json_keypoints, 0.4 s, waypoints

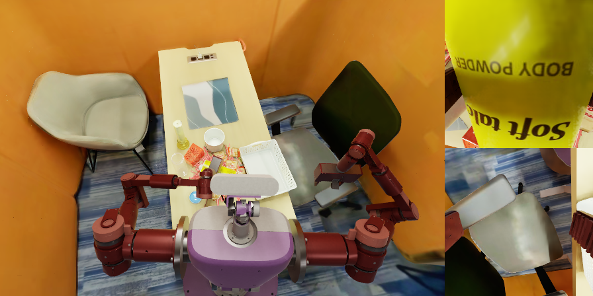R 308 -417 165, -2 -2 -100, 3 100 -3, 92. L 391 89 55, 39 -10 -92, -85 35 -40, 90. Camera -91 45 1225, 47 1 -88, 2 -100 0
{"right": {"points": [309.7, -413.7, 285.3, 306.3, -472.6, 166.8, 309.4, -360.7, 163.9]}, "left": {"points": [344.2, 100.4, 164.6, 344.4, 107.9, 32.8, 437.9, 69.4, 76.9]}}

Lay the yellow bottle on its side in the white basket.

{"right": {"points": [309.6, -413.5, 285.2, 306.2, -472.6, 166.7, 309.3, -360.7, 163.8]}, "left": {"points": [345.1, 101.3, 164.0, 358.7, 103.2, 38.3, 426.3, 75.4, 70.5]}}
